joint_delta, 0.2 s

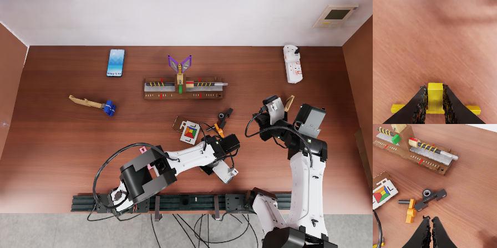R joints -20 65 50 -40 -39 -36, 296 -241 211, 63 44 -64, 52 -85 -8, 0. L joints -64 118 75 -43 11 72, 146 -106 17, -14 -14 -98, -71 71 0, 13. Camera 38 5 903, 31 0 -95, 0 -100 0

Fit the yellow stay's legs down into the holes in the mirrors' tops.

L500454547432506494487
